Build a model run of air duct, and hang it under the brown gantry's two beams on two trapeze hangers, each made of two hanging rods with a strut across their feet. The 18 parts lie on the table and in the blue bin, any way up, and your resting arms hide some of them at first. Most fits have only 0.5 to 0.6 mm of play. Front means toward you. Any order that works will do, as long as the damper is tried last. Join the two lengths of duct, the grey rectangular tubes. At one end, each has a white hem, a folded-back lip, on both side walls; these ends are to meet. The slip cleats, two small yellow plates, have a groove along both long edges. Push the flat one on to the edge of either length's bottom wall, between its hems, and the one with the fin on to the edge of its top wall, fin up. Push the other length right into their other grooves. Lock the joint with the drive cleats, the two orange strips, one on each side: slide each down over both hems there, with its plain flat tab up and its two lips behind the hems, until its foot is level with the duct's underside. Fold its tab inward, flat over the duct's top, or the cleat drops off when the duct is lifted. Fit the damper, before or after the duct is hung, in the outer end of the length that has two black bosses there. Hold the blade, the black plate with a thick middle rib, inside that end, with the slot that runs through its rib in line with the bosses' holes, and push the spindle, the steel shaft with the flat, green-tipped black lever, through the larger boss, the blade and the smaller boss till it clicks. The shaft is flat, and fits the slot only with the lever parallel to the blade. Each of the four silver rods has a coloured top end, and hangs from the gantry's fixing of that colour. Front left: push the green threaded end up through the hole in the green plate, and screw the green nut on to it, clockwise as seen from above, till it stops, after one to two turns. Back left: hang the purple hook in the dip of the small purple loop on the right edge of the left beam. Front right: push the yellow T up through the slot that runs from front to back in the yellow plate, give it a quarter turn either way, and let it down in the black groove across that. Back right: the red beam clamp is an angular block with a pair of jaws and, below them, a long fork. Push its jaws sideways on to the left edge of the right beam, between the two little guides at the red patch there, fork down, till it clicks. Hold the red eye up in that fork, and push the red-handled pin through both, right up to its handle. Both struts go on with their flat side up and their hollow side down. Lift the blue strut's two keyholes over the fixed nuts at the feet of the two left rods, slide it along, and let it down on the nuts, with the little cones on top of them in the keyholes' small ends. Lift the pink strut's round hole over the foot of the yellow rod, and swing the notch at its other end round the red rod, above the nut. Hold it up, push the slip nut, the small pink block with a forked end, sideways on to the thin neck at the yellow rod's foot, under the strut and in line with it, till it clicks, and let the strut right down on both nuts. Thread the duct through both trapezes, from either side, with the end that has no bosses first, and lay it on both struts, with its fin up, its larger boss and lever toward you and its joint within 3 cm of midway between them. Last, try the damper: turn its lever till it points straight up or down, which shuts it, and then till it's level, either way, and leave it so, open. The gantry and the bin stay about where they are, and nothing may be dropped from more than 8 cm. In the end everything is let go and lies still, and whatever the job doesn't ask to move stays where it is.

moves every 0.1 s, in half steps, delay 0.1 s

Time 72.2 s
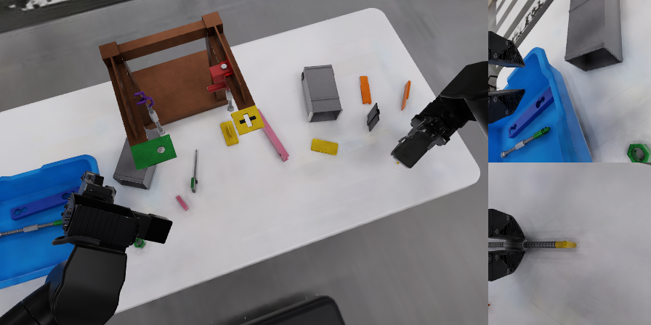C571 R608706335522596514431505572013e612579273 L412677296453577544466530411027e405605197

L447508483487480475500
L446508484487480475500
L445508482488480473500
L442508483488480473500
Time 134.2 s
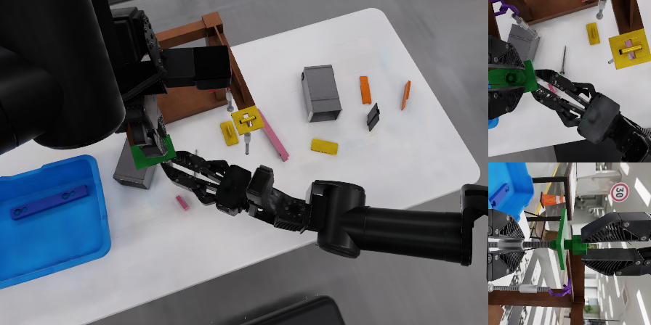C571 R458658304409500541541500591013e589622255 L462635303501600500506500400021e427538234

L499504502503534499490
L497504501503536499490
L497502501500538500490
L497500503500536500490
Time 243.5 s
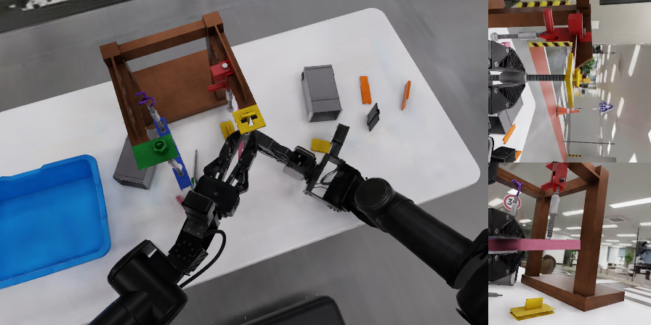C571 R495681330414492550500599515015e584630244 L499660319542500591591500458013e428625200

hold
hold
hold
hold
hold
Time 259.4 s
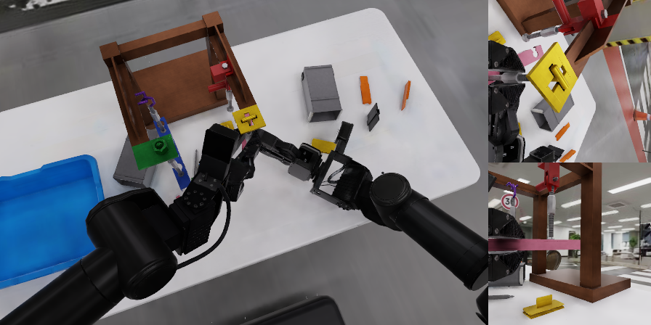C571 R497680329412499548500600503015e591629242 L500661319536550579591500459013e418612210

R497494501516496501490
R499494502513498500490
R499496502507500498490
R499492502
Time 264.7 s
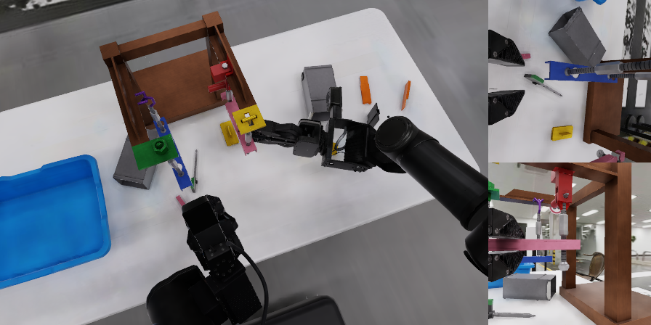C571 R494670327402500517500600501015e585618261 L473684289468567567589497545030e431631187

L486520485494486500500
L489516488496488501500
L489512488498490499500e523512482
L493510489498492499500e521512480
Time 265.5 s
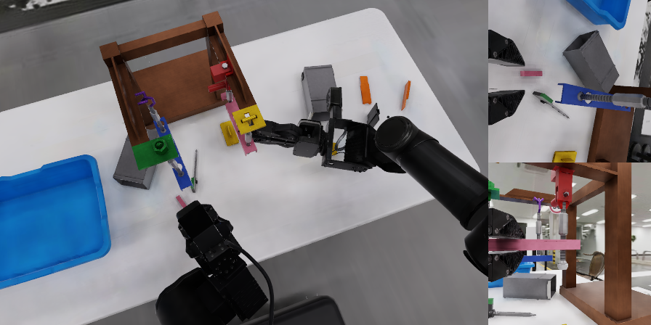C571 R494670327402500517500600501015e584618261 L469689285459570559581498558030e438635183

L499504496e514506488
L499504496
hold
hold
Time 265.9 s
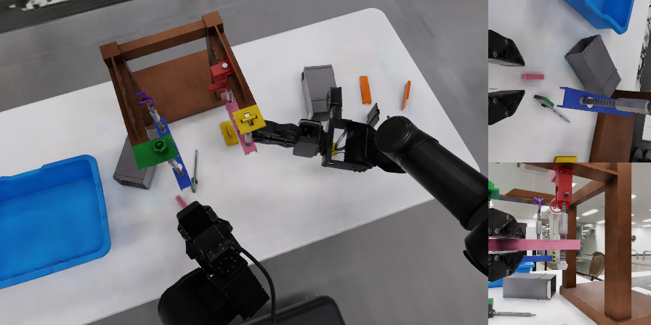C571 R494670327402500517500600501015e584618261 L469689284458570558580499560030e440636182

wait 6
L497506503
L494514506
L487532515
L483542520e517506499
L485528514e516506497
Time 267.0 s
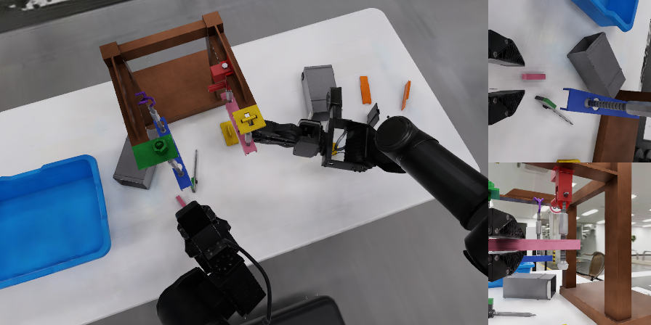C571 R494670327401500517500600501015e584618261 L467694286458570558581499559030e441636182

L487526508
L489526513498502499500
L487526513
L492514512
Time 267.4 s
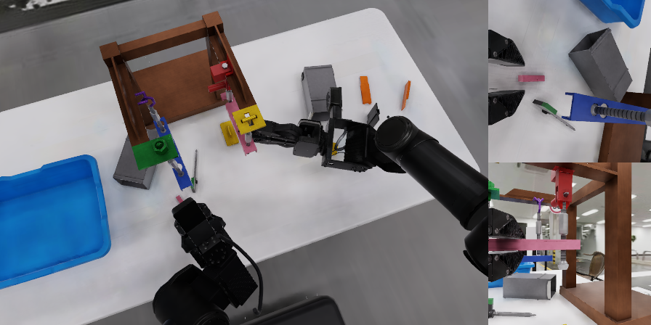C571 R494670327401500517500600501015e584618261 L465700288459570558581499559030e443636182

L492510510
L494508513
L492510512
L494508511
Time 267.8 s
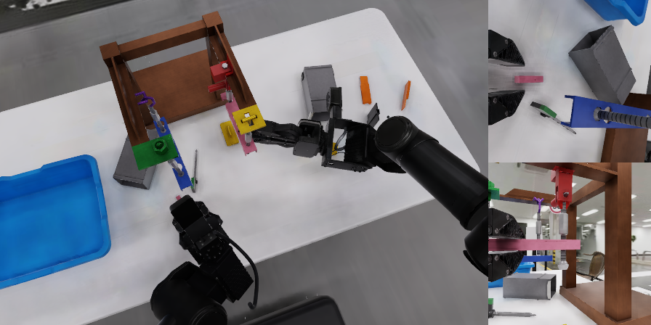C571 R494670327401500517500600501015e584618261 L463703290459571558581499559030e443636184

L494506511
L494506511
L494504511
L496502507500500500470
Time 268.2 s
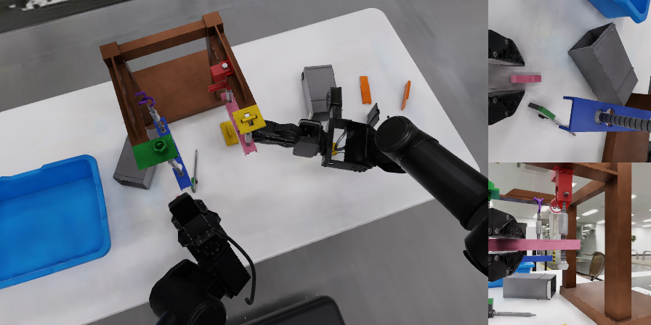C571 R494670327401500517500600501015e584618261 L462704291459571557581499559030e444636185

L501498504501500498470
L501498503501500498481
L499498502500500500492
L499500502500498500491
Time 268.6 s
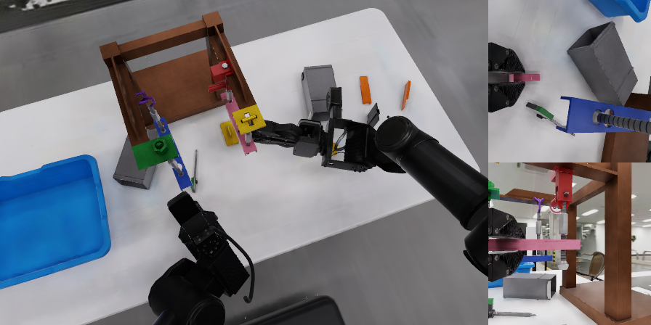C571 R494670327401500517500600501015e584618261 L462705292459571558581499559010e444636185

L500500500500498500491
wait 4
L501488498
L503476499
L508458496503502497491
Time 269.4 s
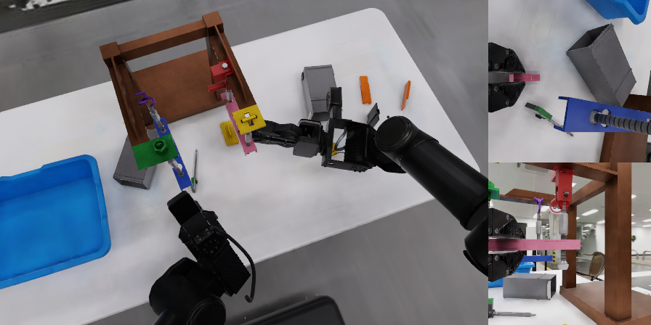C571 R494670327401500517500600501015e584618261 L462703292459571557580499559010e443636185

L510444495504502495491
L516450495509504484491
L523462499517504474491
L522472497516504470491
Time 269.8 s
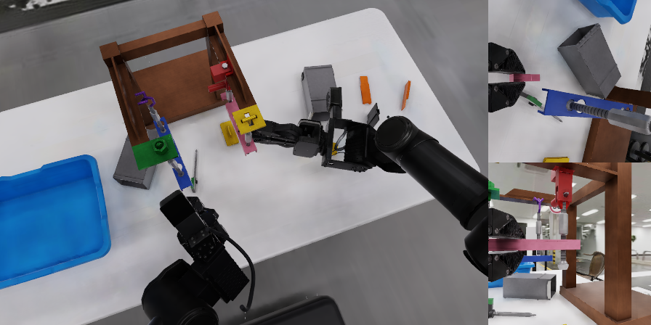C571 R494670327401500517500600501015e584618261 L465693292466570562581489557010e439635181

L528474499517504468491
L525474502518504470491e494498454
L528478499516504470491
L527482500517502468491
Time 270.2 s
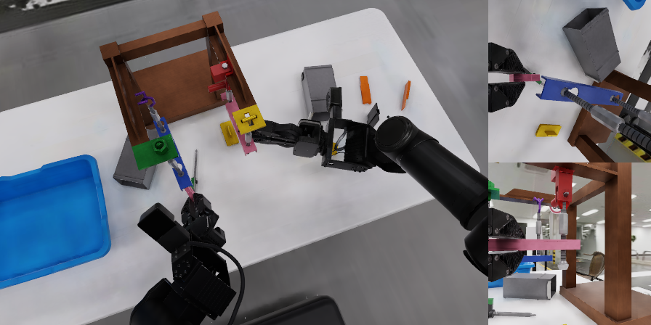C571 R494670327401500517500600501015e584618261 L471687293484567572577463551010e437635173

L528484505519504468491
L530490506516504470492
L529492507516504470491
L532496511516504470492
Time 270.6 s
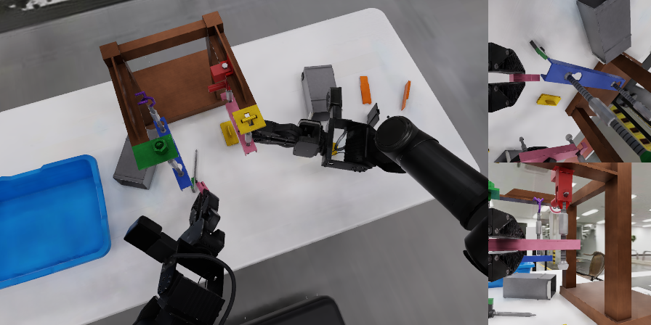C571 R494670327401500517500600501015e584618261 L478683295502558581567439542009e437634167

L534500513516502470492
L535498514517502468492
L535500514516504470492
L533502515516504470492
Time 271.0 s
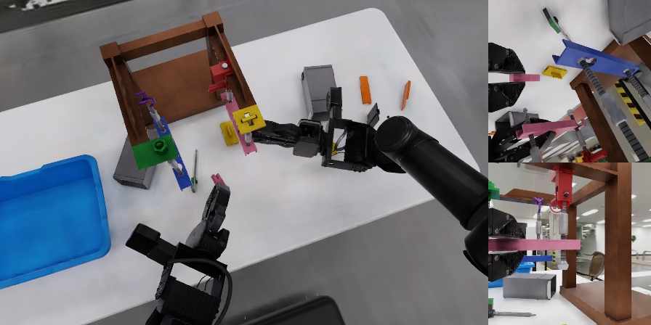C571 R494670327401500517500600501015e584618261 L486681298517544588551420530009e440635165

L533502515516504470492
L533502515516504470492
L533500515516504470492
L533500515514504471492
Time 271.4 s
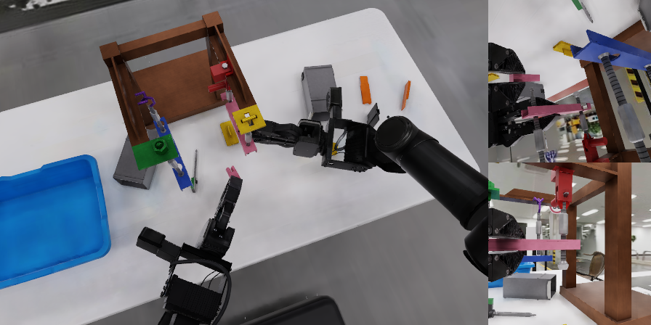C571 R494670327401500517500600501015e584618261 L493680301529527592531407517009e445637166

L529500516513502473492
L520500511510502482492
L516502508509502486492
L516498509509502486492
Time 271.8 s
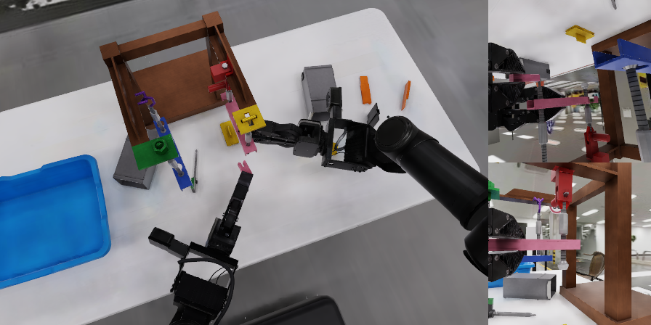C571 R494670327401500517500600501015e584618261 L499679304534512593515401508009e449638170

L516502508506502487492
L512500508506502489492
L511500506505502491492
L511498506506500489492e495500522
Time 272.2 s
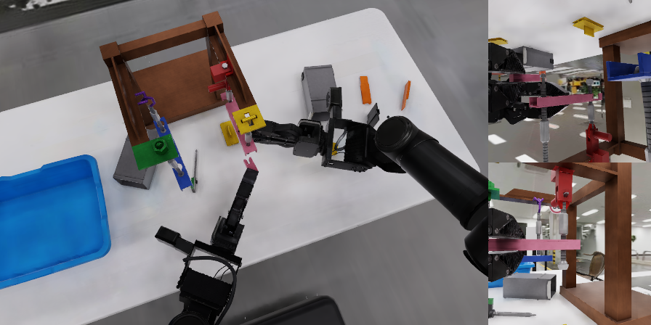C571 R494670327401500517500600501015e584618261 L502679305536505593506400503009e452639173

L513498506506500489492e494500523
L514500502504504495492
L504500501
hold
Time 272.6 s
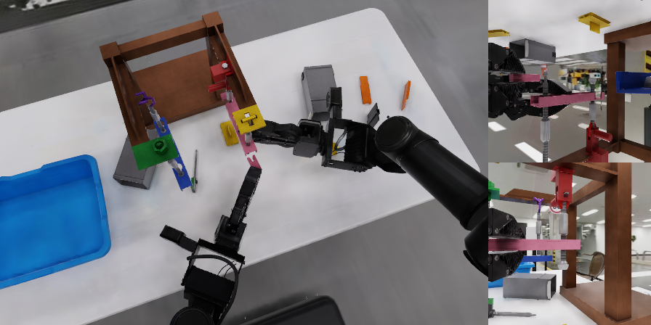C571 R494670327401500517500600501015e584618261 L504679306537500593500400500009e451639176

hold
hold
L497500503500502500492
L492502506498506499492
L492500504
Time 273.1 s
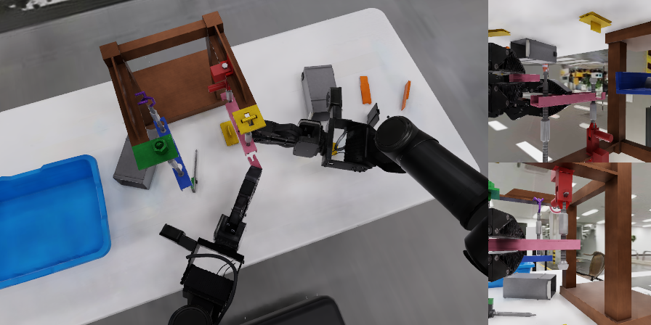C571 R494670327401500517500600501015e584618261 L504679307538500592499400500009e451639177

L493500502
L499500502
L499500504
L498500508
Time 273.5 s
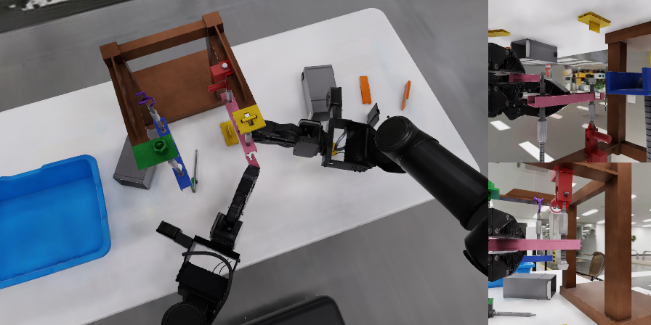C571 R494670327401500517500600501015e584618261 L503679307539500592500400500009e449638178

L497502510
L496500511e488496517
L496500511e486496518
L499498510
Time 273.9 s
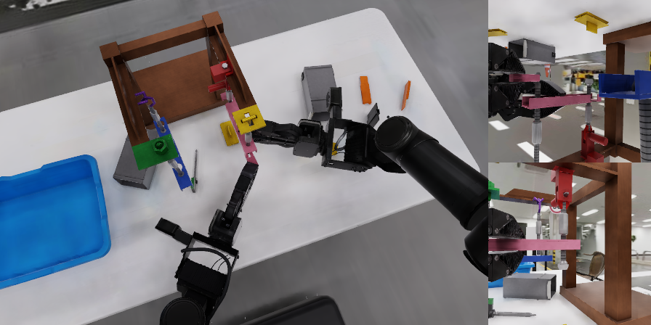C571 R494670327401500517500600501015e584618261 L502679309539500592499400501009e448638180

L496500511
L494500511
L500500500
R499500496 L500500500
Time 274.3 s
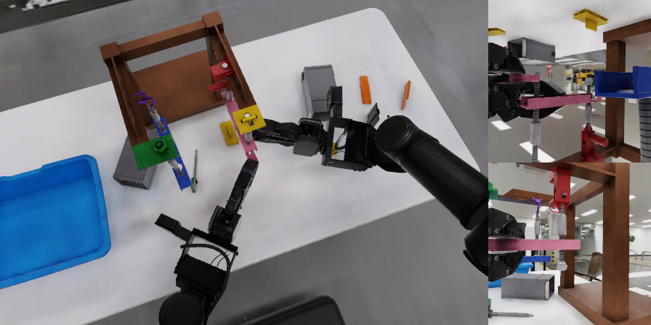C571 R494670327402500518500600501015e584618262 L502679310540500592499400500009e448638182

R499500496
R499500496
R499502496
hold
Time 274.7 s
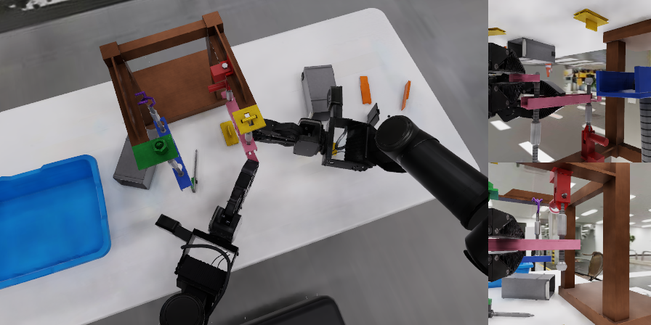C571 R494670327402500518500600501015e585618262 L502679310540500592499400500009e448638181

hold
R499502497 L497500497
R499502497 L496500492
R497502497 L497498491
L497498491
L498498493
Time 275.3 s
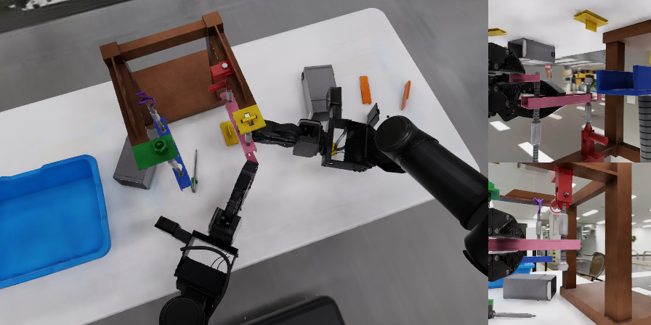C571 R494670327401500517500600501015e584618262 L502678309539500592500400501009e447638180

L499500496
R501498503
hold
hold
R501498503
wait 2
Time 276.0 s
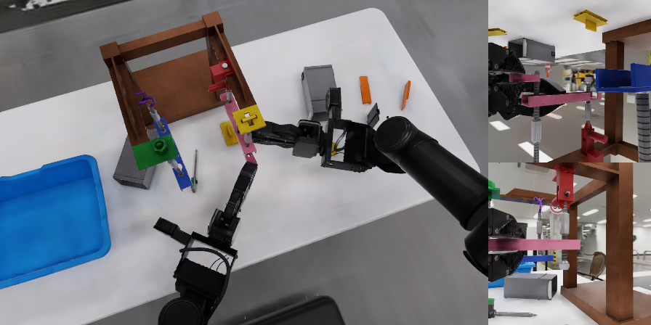C571 R494670326401500517500600501015e584618261 L501678309539500592500400501009e447638180

L499500504
L498500506
L497500510
L496500511
L496500513
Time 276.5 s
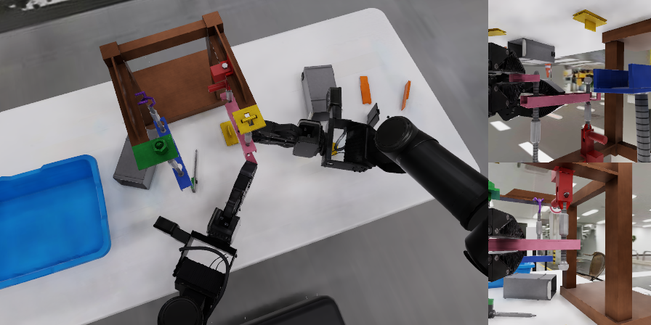C571 R494670327401500517500600501015e585618261 L501678310539500592500400500009e447638181

L496500513
L494500513e490496518
L494500513e488494517
L494500513
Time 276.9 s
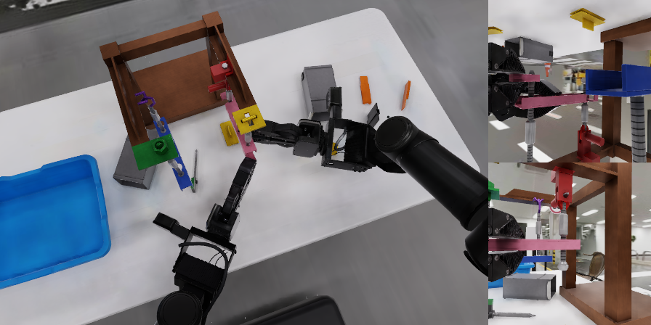C571 R494670327402500517500600501015e585618261 L501678312539500592499400501010e446637183

L494500513
L494500513
L500500500
R499502496 L500500500
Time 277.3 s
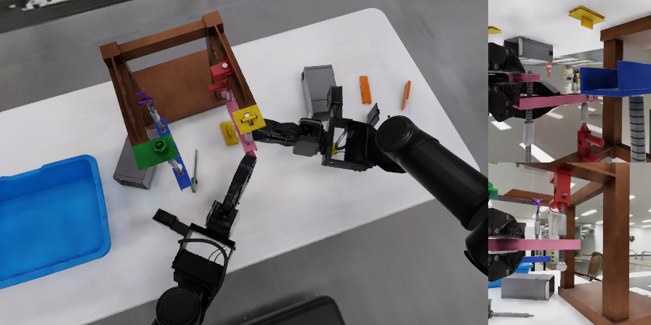C571 R494670327402500518500600501015e585618261 L501678313540500592499400500010e446637184

R499502496
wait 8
L498500499
L496502499
L497502497
L496502494
L495502496
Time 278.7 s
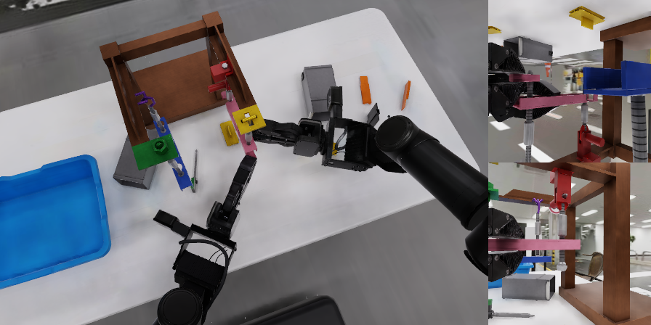C571 R494670327402500518500600501015e585618261 L501678312539500592499400500010e446637184

L497500497
hold
hold
hold
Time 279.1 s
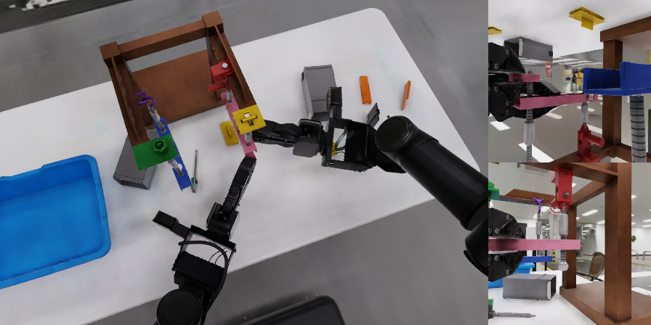C571 R494670327401500517500600501015e585618261 L501678312539500592499400500010e446637184

hold
L499500497
L501500498
L501500496
L504500495
L503500497
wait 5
L503500499500502500514
L503500499500502500511
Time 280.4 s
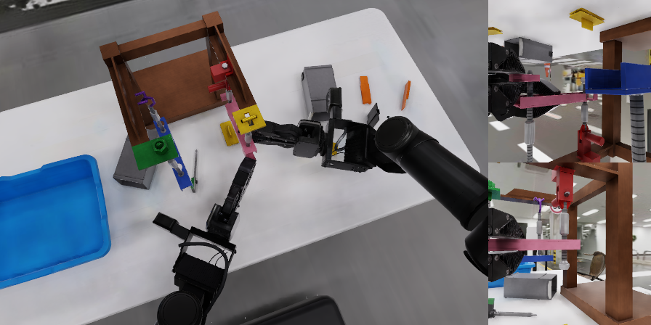C571 R494670326401500517500600501015e585618261 L501678311539500592500400500010e446637183

L503500499500502500508
hold
hold
hold
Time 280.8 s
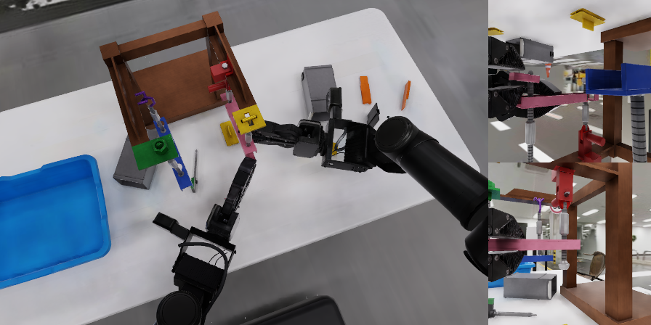C571 R494670326401500517500600501015e585618261 L501678311540500592500400501019e445637183

hold
L500504500
L500506500
L500504500
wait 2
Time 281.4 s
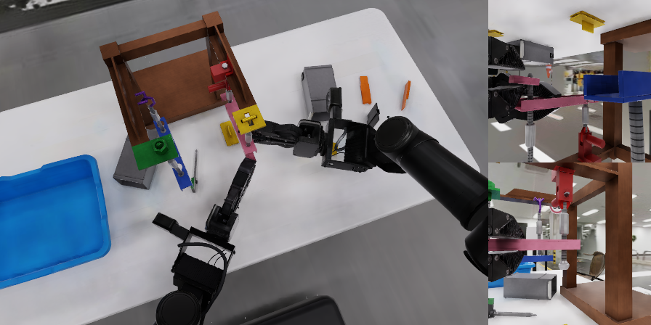C571 R494670326401500517500600501015e584618261 L501679311540501592500400501019e445637183

hold
R500504500 L509500484
R500510500 L514500469
R498518499 L505504445
R499522497497500501490 L493504432
R501518498 L476504439499500508540
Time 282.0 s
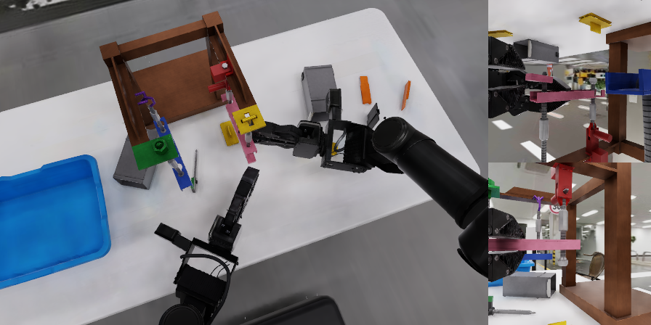C571 R494672327402499517499600501015e582618262 L502679304540500592500400500019e444637178

R501518498 L464500455499504515540
R500510500 L452500480498506525540
R498506499 L444498496498508533540
L441492506497510535533
